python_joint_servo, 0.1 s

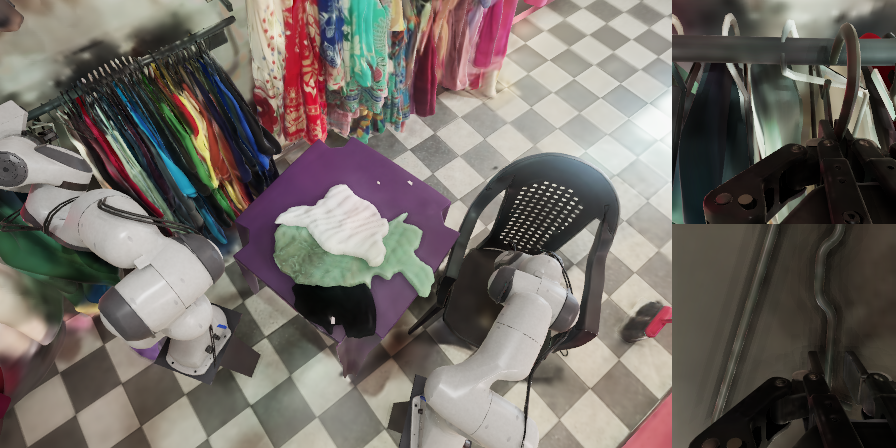R joints -14 80 -10 -80 19 154 -20, 553 -655 -287, -7 0 -100, 27 96 -2, 22. L joints 78 -40 -16 -147 -43 159 -143, 252 859 483, 47 66 -58, 82 -58 1, 7. Camera -97 -93 1292, 41 14 -90, 32 -95 0
right.servo_j([-0.243, 1.389, -0.178, -1.393, 0.339, 2.691, -0.347])
right.gripper.move(0.022)
left.servo_j([1.368, -0.690, -0.278, -2.566, -0.746, 2.770, -2.495])
left.gripper.move(0.007)

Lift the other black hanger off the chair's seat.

right.servo_j([-0.240, 1.393, -0.182, -1.386, 0.331, 2.681, -0.345])
right.gripper.move(0.000)
left.servo_j([1.377, -0.583, -0.302, -2.495, -0.739, 2.814, -2.503])
left.gripper.move(0.000)
